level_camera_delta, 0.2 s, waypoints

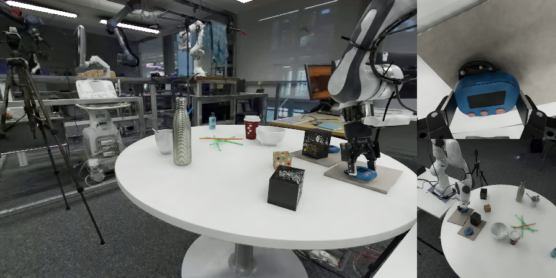R 496 272 595, 9 95 -30, 96 0 28, 78. Camera 300, 0 26 97, 100 -1 0

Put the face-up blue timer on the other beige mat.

R501501509502500500460
